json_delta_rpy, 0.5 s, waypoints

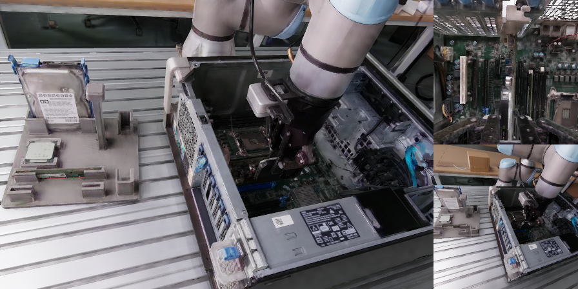R 455 -25 107, 0 1 -100, -100 -1 0, 16. Camera 725 -294 502, -60 33 -73, 30 94 18

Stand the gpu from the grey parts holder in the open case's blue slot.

{"arm": {"position": {"x": 0.4, "y": -8.2, "z": -6.7}, "rotation": {"roll": -0.4, "pitch": 0.7, "yaw": -0.6}, "grip": 0.00}}
